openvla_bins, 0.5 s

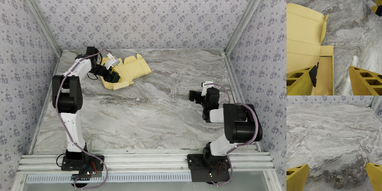R 333 -21 1050, 5 -49 87, 100 3 -4, 93. L -142 -108 1041, 75 21 62, 45 52 -72, 50. Camera 942, 0 -52 -86

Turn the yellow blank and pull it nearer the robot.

128 128 128 128 128 128 255 130 155 146 127 128 128 110
